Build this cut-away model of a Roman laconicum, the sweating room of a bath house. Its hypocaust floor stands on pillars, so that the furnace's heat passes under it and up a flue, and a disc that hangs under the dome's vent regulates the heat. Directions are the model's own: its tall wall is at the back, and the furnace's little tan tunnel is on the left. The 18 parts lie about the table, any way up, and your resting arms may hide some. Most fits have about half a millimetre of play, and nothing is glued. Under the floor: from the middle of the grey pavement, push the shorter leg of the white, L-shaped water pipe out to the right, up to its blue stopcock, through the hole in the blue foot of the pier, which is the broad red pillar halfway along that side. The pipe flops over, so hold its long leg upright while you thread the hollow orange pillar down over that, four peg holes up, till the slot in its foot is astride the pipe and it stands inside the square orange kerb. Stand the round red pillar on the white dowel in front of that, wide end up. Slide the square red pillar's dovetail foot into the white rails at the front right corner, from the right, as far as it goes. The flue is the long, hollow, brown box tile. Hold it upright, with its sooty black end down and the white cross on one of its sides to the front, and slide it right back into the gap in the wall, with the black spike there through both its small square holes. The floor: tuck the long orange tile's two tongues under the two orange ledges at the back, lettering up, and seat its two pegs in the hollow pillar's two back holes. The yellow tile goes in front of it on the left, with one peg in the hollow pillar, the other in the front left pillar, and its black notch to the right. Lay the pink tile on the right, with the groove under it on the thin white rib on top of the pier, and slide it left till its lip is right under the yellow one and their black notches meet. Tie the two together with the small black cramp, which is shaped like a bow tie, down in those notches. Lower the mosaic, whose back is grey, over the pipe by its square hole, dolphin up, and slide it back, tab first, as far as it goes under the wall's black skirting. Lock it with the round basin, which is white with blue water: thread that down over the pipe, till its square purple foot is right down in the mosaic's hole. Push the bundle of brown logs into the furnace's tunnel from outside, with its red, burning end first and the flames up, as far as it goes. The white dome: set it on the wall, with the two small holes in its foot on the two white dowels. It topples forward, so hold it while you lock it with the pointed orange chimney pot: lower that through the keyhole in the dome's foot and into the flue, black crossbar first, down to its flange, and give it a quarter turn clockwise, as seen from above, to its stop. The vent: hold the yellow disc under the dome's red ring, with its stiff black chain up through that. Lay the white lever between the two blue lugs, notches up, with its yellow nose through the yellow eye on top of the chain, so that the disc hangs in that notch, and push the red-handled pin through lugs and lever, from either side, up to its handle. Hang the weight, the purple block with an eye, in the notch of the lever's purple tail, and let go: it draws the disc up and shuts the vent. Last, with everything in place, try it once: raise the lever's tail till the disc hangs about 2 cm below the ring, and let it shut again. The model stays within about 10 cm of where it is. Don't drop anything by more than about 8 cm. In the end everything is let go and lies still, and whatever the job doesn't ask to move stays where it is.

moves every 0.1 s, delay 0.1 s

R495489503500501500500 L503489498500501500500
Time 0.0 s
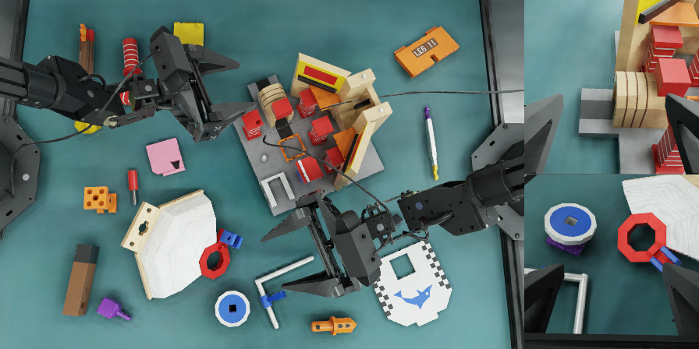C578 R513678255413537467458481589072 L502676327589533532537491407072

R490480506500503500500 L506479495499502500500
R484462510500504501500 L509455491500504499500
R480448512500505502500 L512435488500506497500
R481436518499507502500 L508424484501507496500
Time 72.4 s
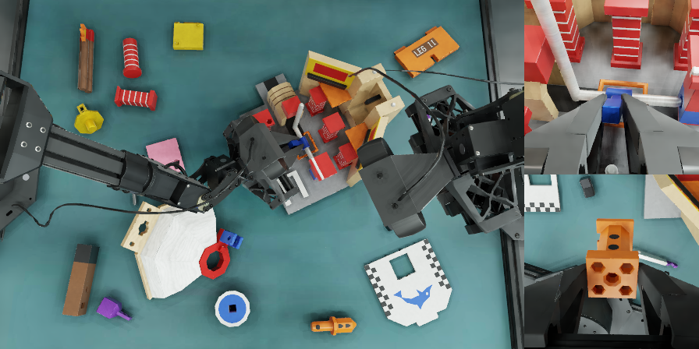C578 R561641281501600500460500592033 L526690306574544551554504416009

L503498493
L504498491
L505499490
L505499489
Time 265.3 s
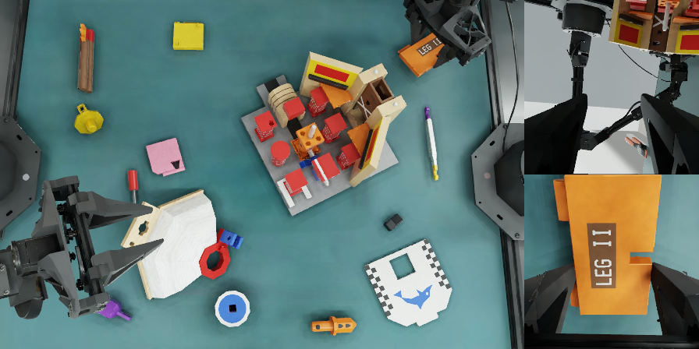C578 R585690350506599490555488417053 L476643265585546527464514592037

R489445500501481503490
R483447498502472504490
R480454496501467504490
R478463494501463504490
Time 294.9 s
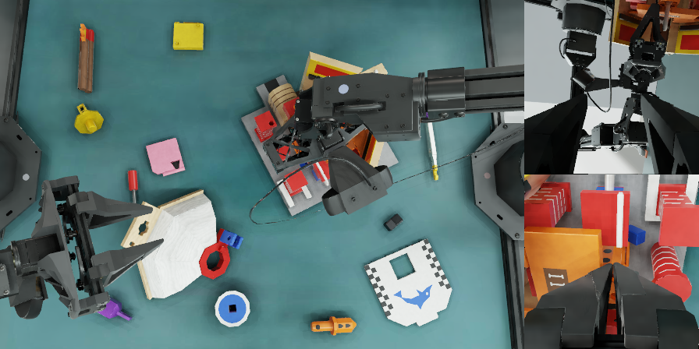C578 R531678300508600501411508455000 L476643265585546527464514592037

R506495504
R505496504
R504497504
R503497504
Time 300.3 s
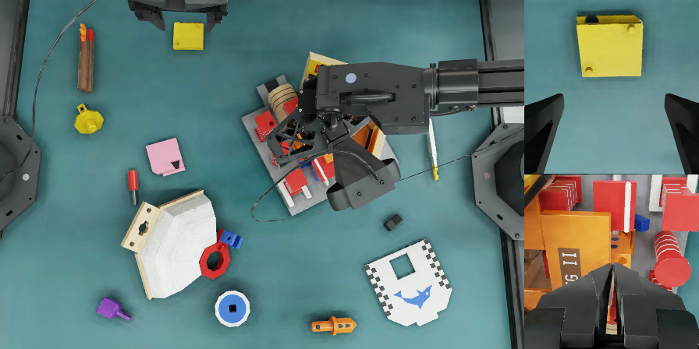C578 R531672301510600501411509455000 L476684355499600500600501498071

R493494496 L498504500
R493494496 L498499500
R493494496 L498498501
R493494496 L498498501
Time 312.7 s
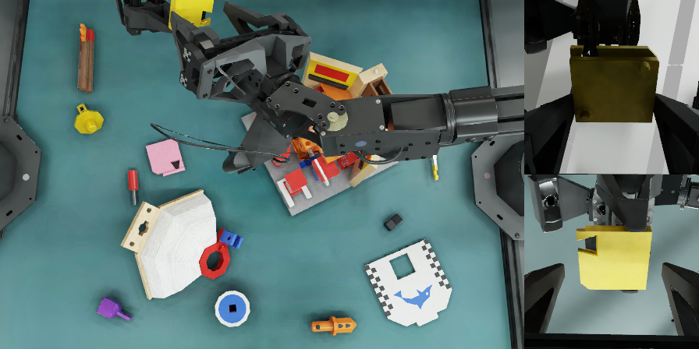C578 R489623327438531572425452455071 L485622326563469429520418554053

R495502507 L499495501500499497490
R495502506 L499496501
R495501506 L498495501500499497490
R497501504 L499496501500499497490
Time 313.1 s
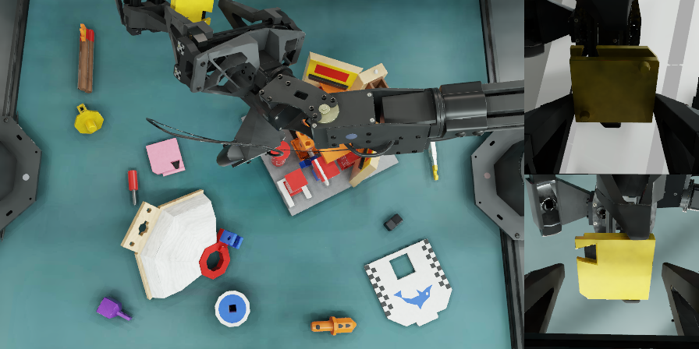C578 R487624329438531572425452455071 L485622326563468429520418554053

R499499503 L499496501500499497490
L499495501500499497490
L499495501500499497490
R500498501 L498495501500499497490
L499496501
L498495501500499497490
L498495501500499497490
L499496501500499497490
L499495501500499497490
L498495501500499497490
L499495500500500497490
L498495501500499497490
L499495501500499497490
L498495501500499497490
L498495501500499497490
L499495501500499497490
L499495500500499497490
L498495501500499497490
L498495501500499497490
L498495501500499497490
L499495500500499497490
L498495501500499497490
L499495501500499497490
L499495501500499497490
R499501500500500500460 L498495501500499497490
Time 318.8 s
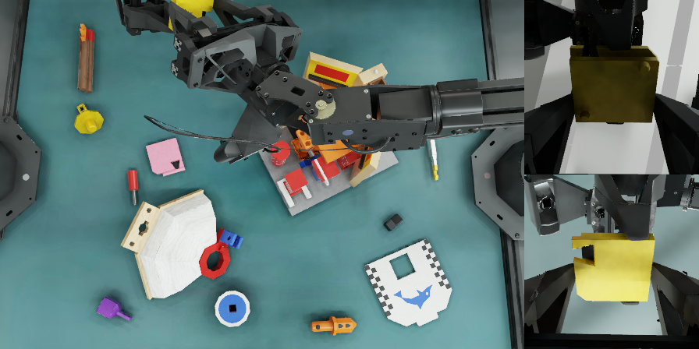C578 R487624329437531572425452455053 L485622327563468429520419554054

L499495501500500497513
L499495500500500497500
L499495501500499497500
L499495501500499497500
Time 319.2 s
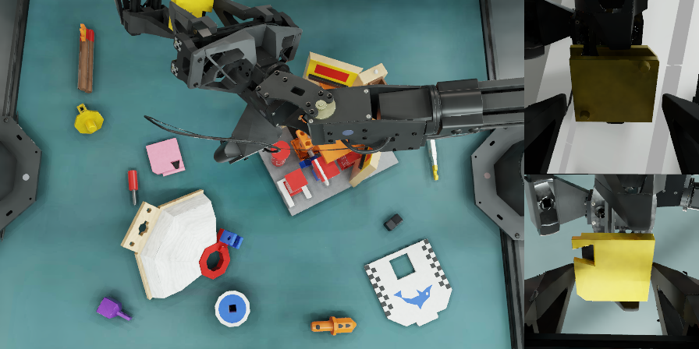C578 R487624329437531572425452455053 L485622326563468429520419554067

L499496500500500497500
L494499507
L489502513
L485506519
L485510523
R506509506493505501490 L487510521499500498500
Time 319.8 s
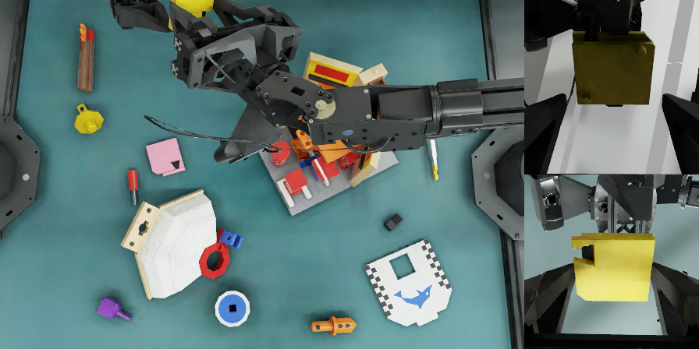C578 R487624329437531572425452455053 L481624331563468429520418554067

R511518510486510502490 L489509518
R518529514479516502490 L493505511
R522534515475520503490 L497502506
R524537509472522503490 L499500504
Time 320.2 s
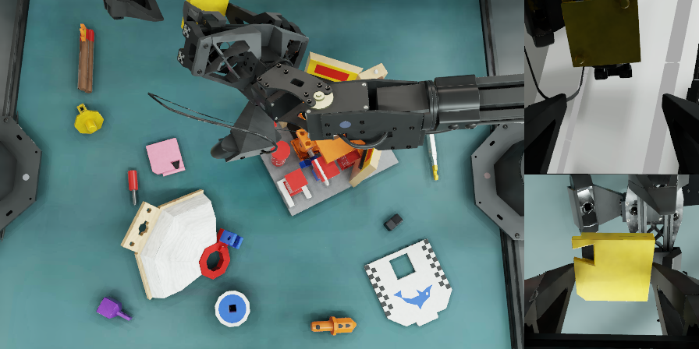C578 R493633333449545573420444479053 L478626335563468429521419555067

R525538505471523502490 L500500504
R525539498470523501490 L500499503
R525540494469524501490 L500499503
R525539487469524500490 L500500503
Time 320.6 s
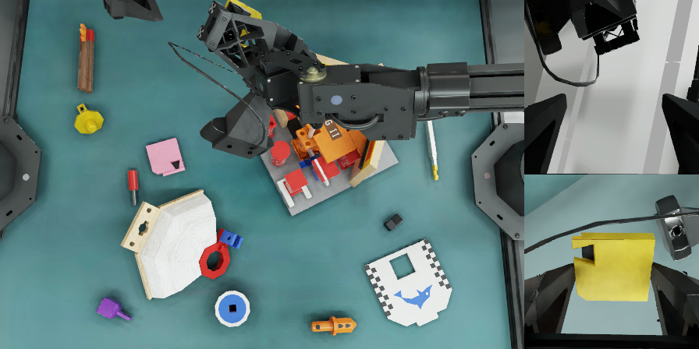C578 R503646334469570565421443523053 L478626335562468429521419555067

R524536481469524500490 L500499503
R522532475469523499490 L500500503
R520529471469523498490 L500500503
R517523466469522497490 L500499504
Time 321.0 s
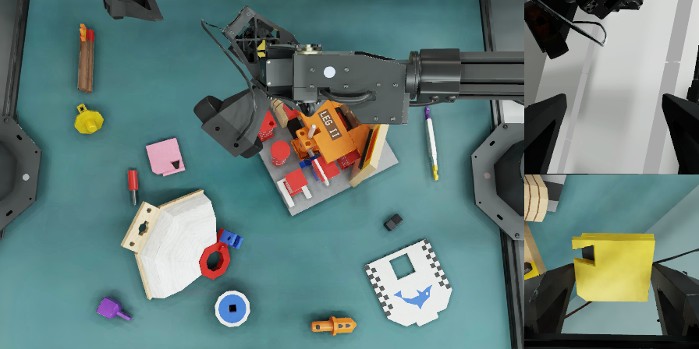C578 R512658326487590542432461562053 L478626335562468429521419555067

R515520463468521497490 L500499503
R512516463471518497490 L500499503
R510513465474516497490 L501500503
R507513473481511498490 L500499503
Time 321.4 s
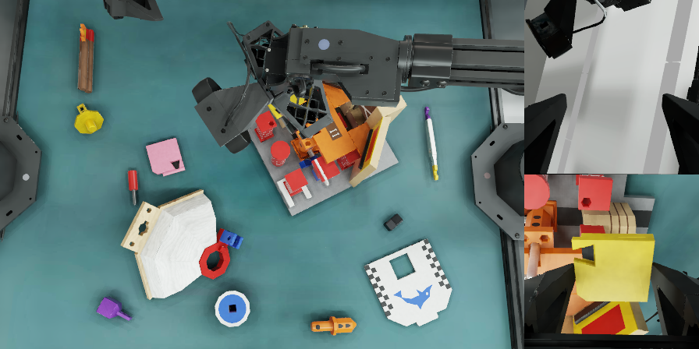C578 R517665314498599512449489585053 L478626335562468429521419555067

R505516479486508499490 L500499502
R506520488492504499490 L500499502
R507522492496502499490 L500499503
R505516495 L501499502
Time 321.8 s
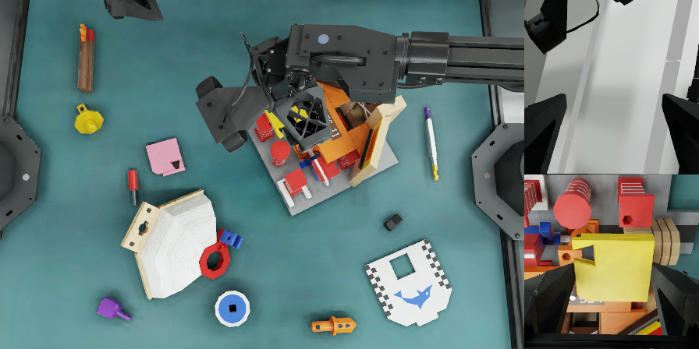C578 R519670310499600502454498589053 L478626335562468429520419555067

R503509496 L500499502
R502505496 L500499502
R502504497 L500499502
R502503497 L501500502
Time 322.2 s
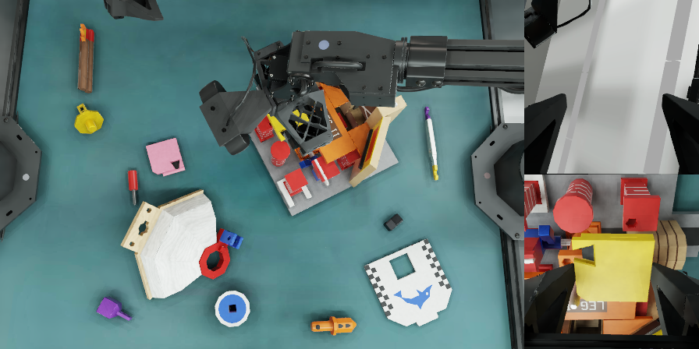C578 R519671310499600502454498589053 L478626335562468429520419555067

R502503496 L500499502
R502503496 L500499503
R502503496 L500500502
R502503496 L500500503
R501502497 L500499503
R501502497
R501502498 L500499502
R501501498 L500499502
R500501497 L500499502
R500501497
R501502498 L501500502
R501502498
R501502498 L500500502
R501501498
R501502497
R501501497
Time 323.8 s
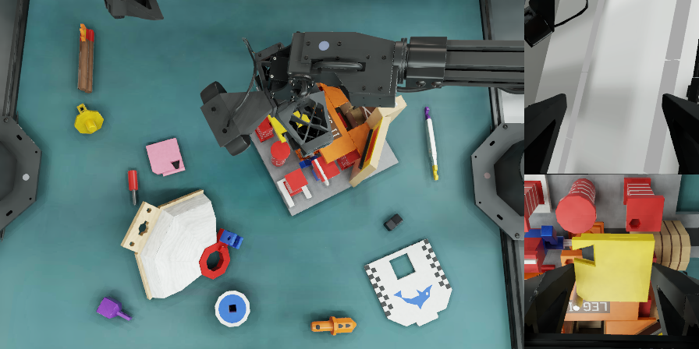C578 R520672310499600501455499589053 L478626335562467429520419555067

hold
L500499502
R501502498
R501502499
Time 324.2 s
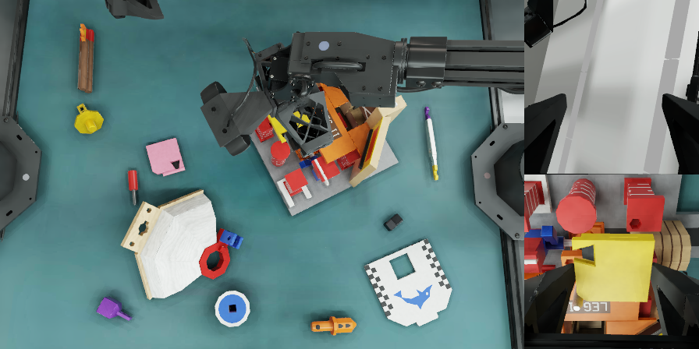C578 R520672309500600501455499589053 L478626335562466429519419555067

R500500499
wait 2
R500503499499500499490
R499504499
R499507500499500499490
R499507500498500499490
R500508501
R500508501499500498490
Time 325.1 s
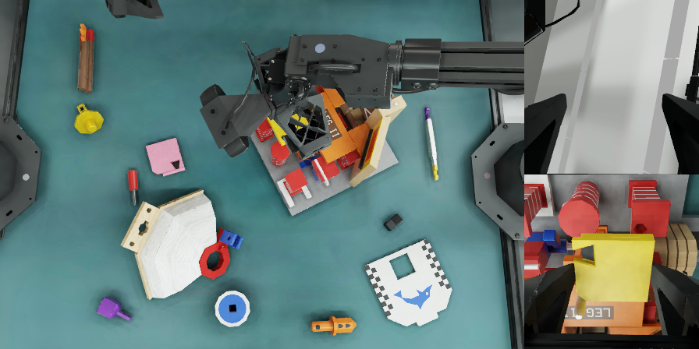C578 R520674309501600499456501590053 L478626336562466429519419555067

R500505501
R500503500
hold
hold
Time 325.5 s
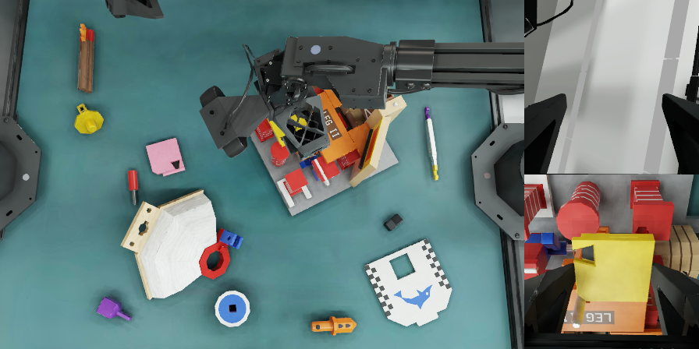C578 R520676309503600499456502590053 L478626336562466429519419555067

hold
R499500502500498501490
R497500502500497502490
R498500502
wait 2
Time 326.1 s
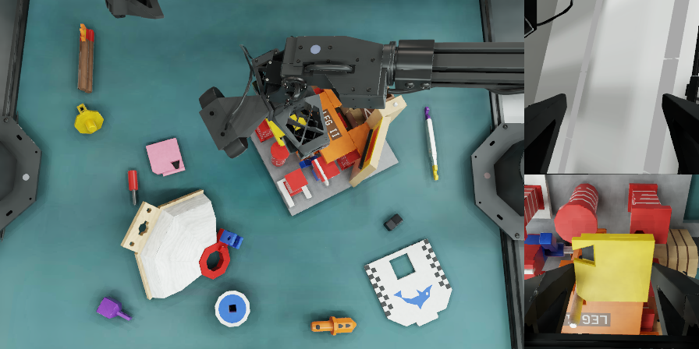C578 R519676309501600499454501589053 L478626336562466429519419555067

hold
hold
R501501500
R502503500500501500490
R502503500
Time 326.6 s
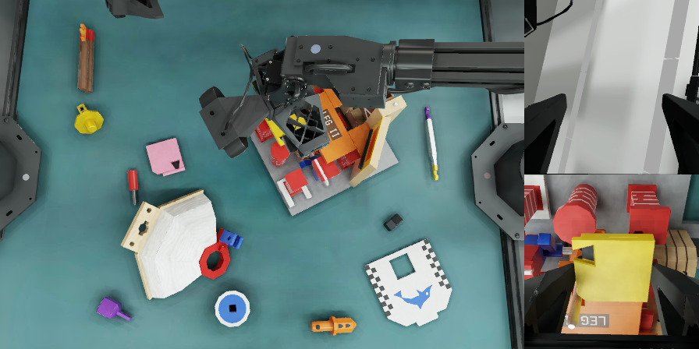C578 R519676309501600499453501589053 L478626336562466429519419555067

hold
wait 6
R500501499
R499503497
R499504498
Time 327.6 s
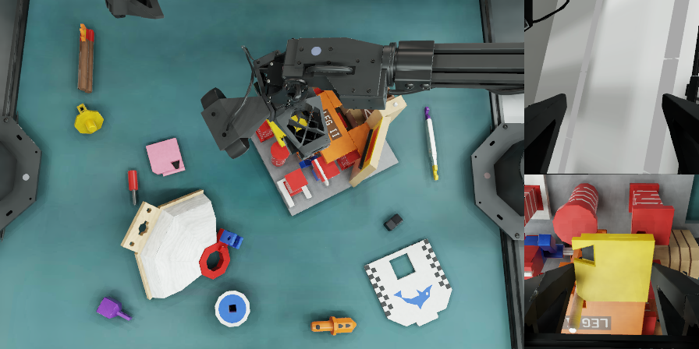C578 R520677309501600499454502589053 L478626336562466429519419555067

R499506497
R500507498
R500507498
R499507498
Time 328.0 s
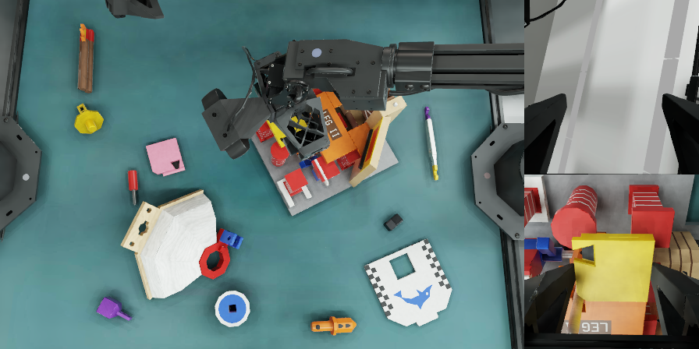C578 R520678309500600499455501589053 L478626336562466429519419555067

R499508498
R500508498
R500507498
R500506498
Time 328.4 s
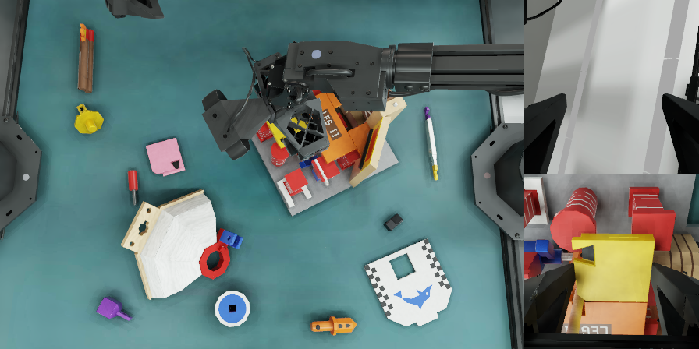C578 R520679309500600499455501589053 L478626336562466429519419555067

R500506498
R500506498
R500506498
R500506498
R500507498
R500506498
R500506498
R500506498500500499514
R500506498500500499509
R500506498500500499506
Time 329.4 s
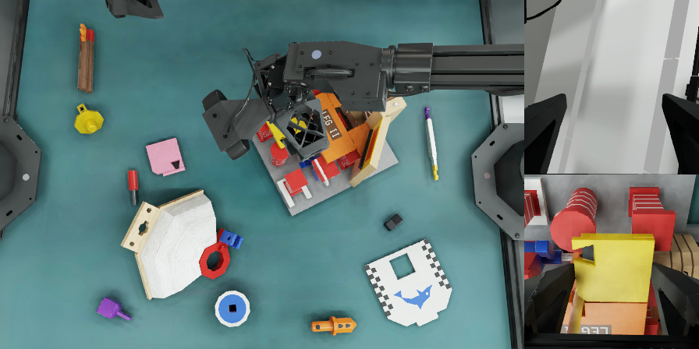C578 R520679309500600499455501589062 L478626336562466429519419555067

R500505498
R500505499
R500505498
R500495499 L504506490502504504500
R501484499 L507513480505508508500
R500474499 L511524464510516514500
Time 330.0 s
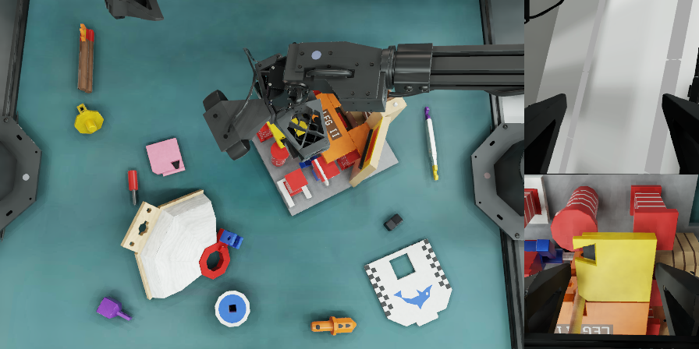C578 R521679309503600498455503589061 L478628334561470427523418552067

R497465500501500503500 L513532451514521518500
R501458497501499506500 L509538445518525520500
R505455494501498508500 L505543444520526521500
R513453490502497511500 L498544450523526520500
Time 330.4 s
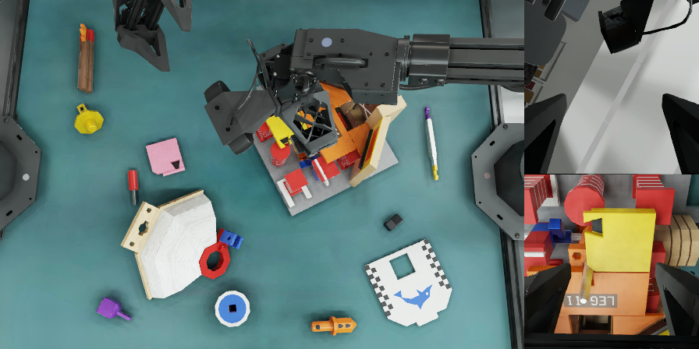C578 R522667309499600499455500589061 L481641316541499409554420526067

R521455486502497512500 L494545454525525518500
R529456481502495513500 L490545462526525516500
R534458479502495514500 L487543467527525515500
R534465480502495514500 L486541476529524513500
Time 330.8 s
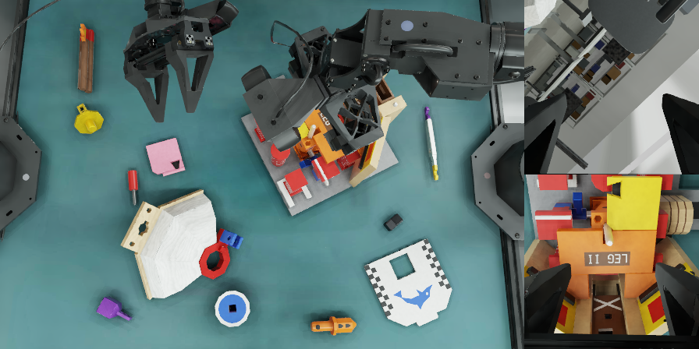C578 R531651305483599501453491588061 L478657302508533406571432482067

R533471482502495513500 L486540482531524511500
R526482486501496509500 L487537490532524509500
R519489489501497507500 L488534495532524507500
R510496493501497503500 L492529502533524504500
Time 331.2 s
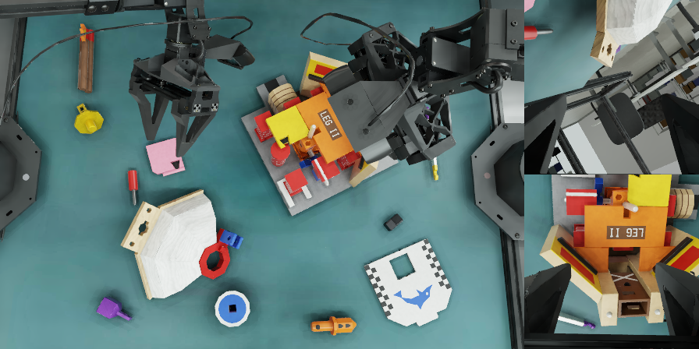C578 R542642300469595502452483586061 L472670298477564426566455440067

R503501494 L496525507533524502500
R499504497 L502519511533523499500
R497504498 L507514513533523497500
R497503498 L508513513528520495500
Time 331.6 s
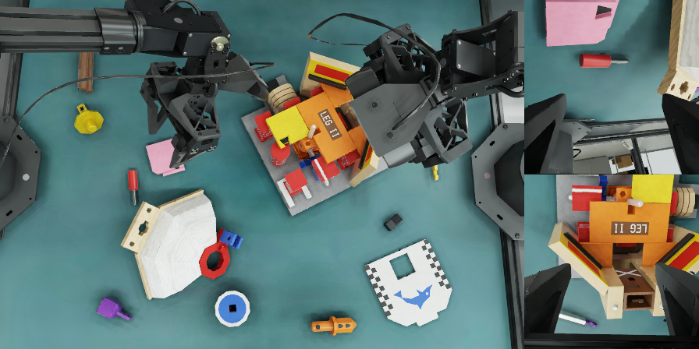C578 R543641300468595502452482586061 L472679301460584464545484412067

R497503498 L508513510523516494500
R497503498 L502514507514510496500
R497503498 L496516502508505498500
R497503498 L495510501504502499500
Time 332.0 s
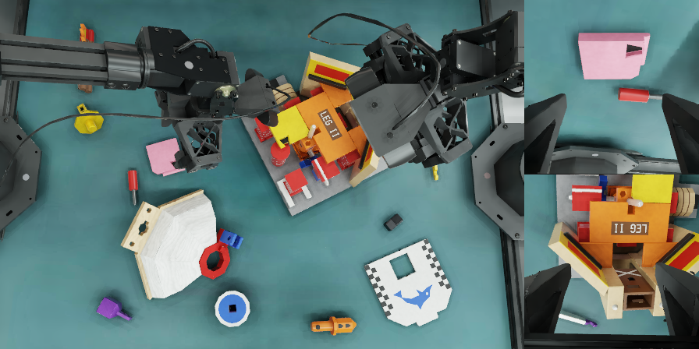C578 R543641300468595502452482586061 L473684303460591486531499405067

R498503498 L497504500
R498504498
R497503498
R497503497
R497503498
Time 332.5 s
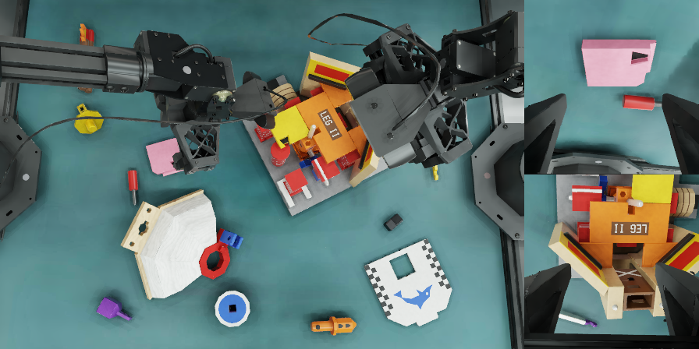C578 R543641300468595502452482586061 L473685303460591488530500405067

R498503498
R498503498
R498503498
R498503499
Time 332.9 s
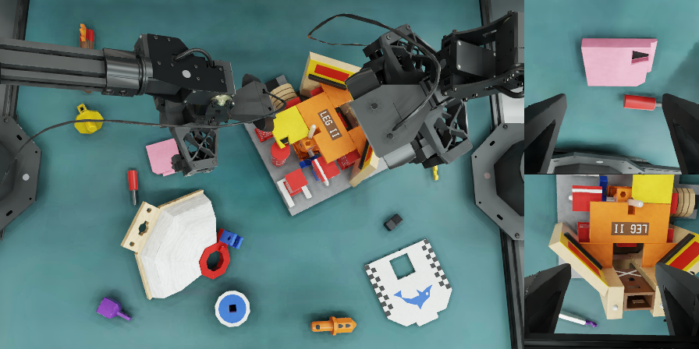C578 R543641300468595502452482586061 L472685303460591489530501404067

R498503498
R497503498
R498503498
R498503499
R497503498
R498504498
R498503498
R498503499
R497503498
R497503498
R498504498
R498503498
R498503498
R497503498
R498503498
R498503498
R498503499
R498503499
R498503499
R498503499 L496509498
R498503499 L493516497500500498500
R498503499 L494513497
R498503499 L495512498
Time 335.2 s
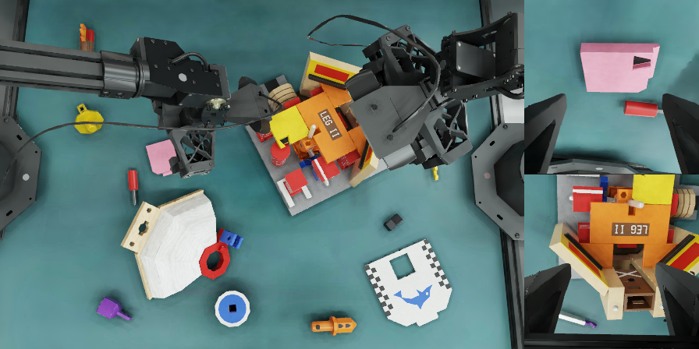C578 R543641299468595502451482586061 L471689302462592489530501405067

R498503499 L495512497
R498503499 L495512497
R498503499 L496510498
R498503499 L496509498
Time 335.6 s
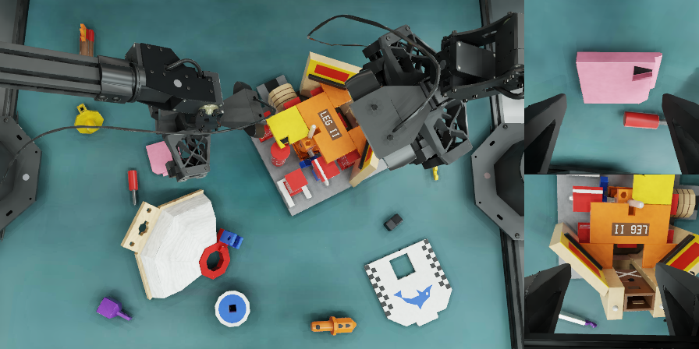C578 R543641299468595502451482586061 L469692302463592489530501405067

R498503499 L495510498
R498503499 L495511498
R498503499 L496510498
R498503499 L496510498
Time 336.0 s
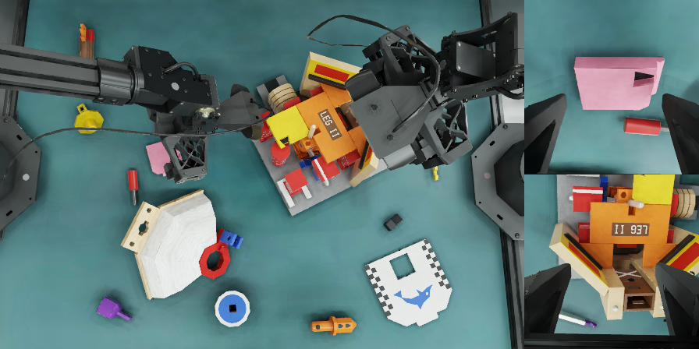C578 R543641299468595502451482586061 L469694302464592489530501405067

R498503499 L495511498
R498503499 L496509498
R498504499 L497507498
R498503499 L497507498
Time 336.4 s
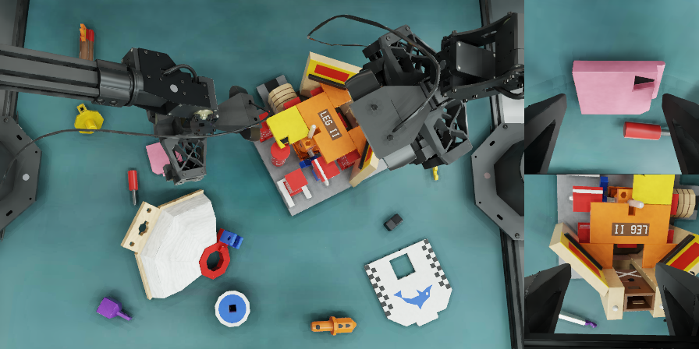C578 R543641299468595502451482586061 L468695301464593489530501405067

R498503499 L497506499
R498503499 L497506499
R498503499 L497506499
R498503499 L497506498
R497502498 L497506499
R498503499 L497506499
R498503499 L497506499
R498503499 L497506499
R498503499 L497506498
R498503499 L497506499
R498502499 L497506499
R498503499 L497506498
R498503499 L497506499
R498503499 L497506499
R498503499 L497506499
R498503499 L497506499
R498503499 L497506499
R498503499 L497506499
R498503499 L497506499
R498503499 L497506499
R498503500 L497506499
R498503499 L497506499
R498503499 L497506499500500501500
R498503499 L498506499
R498503499 L498505499
R498503499 L498504499
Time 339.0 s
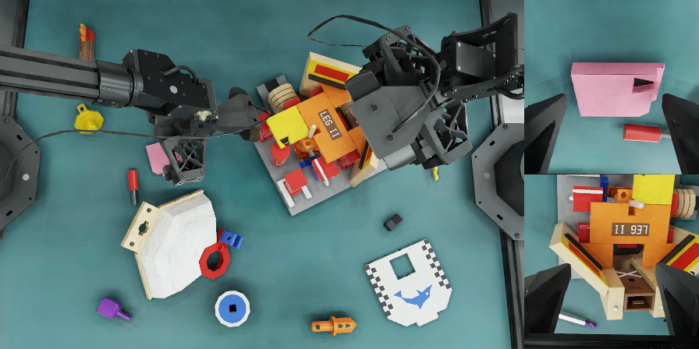C578 R543641299468595502451482586061 L468695301464593489530501405067

R498503499 L498504499
R499502500 L497504499
L498504500
L498504499
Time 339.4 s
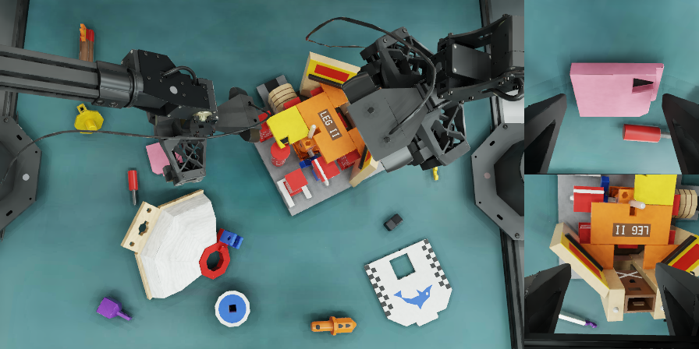C578 R543642299469595502451482585061 L468695301464593490529501404067

L497504499
L497504500
L498504499
L498504500
L498504500
L498504499
L498504499
L498504500
L498504500
L498504499
L498503500
L498504500
L498504500
L498503500
L498503500
L498504499
L498503499
L498503500
L498503500
L498504500
L498504500
L498503500
L498504500
L498504500
L498503500
L498504500
L497504500
L498503500
L498503500
L498504500
L498503499
L498504500
L498504500
L498503500
L498503499
L498503500
L498503500
L499503500
L498503500
L499503500
L498503500
L498503500
L499503500
L498503500
L499503500
L499503500
L498503500500500502460
L499502500500500502460
L500502500500500501460
L500502500500500501467
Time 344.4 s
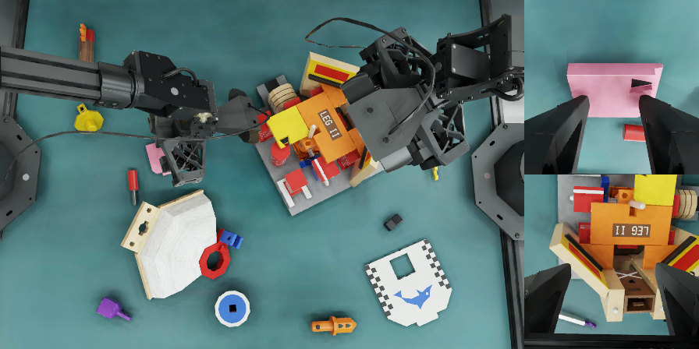C578 R543642299469595502451482585061 L468696301463592489529501404022

L500502501500500500479
L501502501
hold
L500502501
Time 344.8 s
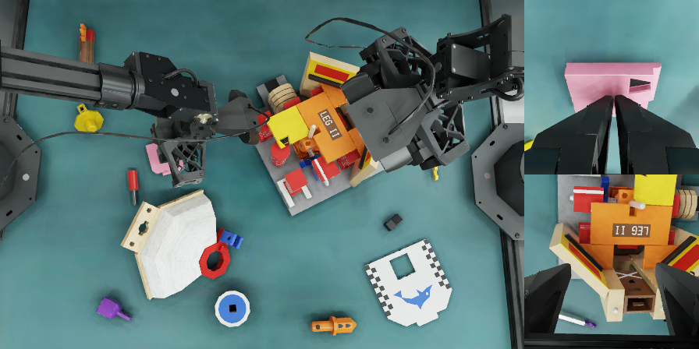C578 R543642299469595502451482585061 L468696301463592490529501404000

hold
R508496497500500503500 L501490501
R516492496500499506500 L501480502
R521491494500499507500 L504470502499503498500
R522492494500499506500 L511463502499507495500
R514497496500499503500 L521463503496519491500
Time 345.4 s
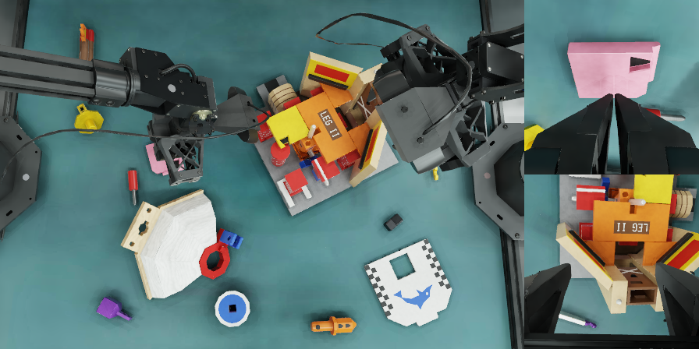C578 R548638298461592502451478584061 L468689301462592490526500403000

R508502498 L528464503495530489500
R504504499 L532469502495535487500
R503505499 L533472501495537487500
R503505499 L533475501496537488500
